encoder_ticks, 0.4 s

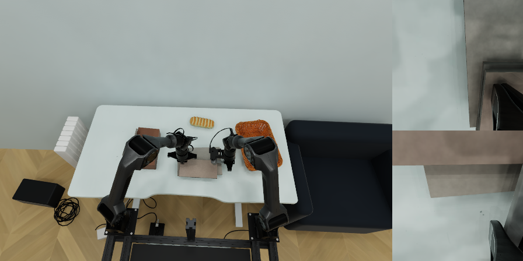R joints 23 127 -64 -5 36 -62, 315 -179 42, -4 -11 -99, 100 -2 -3, 14. L joints -37 129 -76 2 42 -41, 305 65 65, 0 1 -100, -1 -100 -1, 0. Camera -159 -10 1138, 52 1 -85, 4 -100 1
2308,3493,1318,1988,2452,1347,14,1622,3521,1186,2074,2525,1586,0

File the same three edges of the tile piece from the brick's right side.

2332,3488,1336,1954,2458,1386,7,1621,3527,1185,2074,2516,1587,0
